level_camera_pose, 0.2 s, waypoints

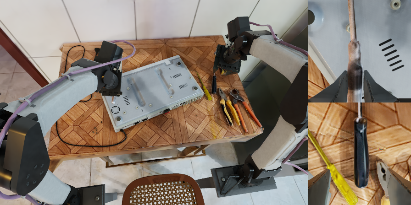R 327 598 474, 9 91 41, 98 -1 -20, 53. L -125 598 347, 2 89 45, 100 0 -5, 14. Camera 694, 5 89 46, 100 -5 0
R582650368509591541598499480053 L469650337502589545600500495014

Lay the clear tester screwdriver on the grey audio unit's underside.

R582650368508591541598500481054 L464657337494587549599500512000
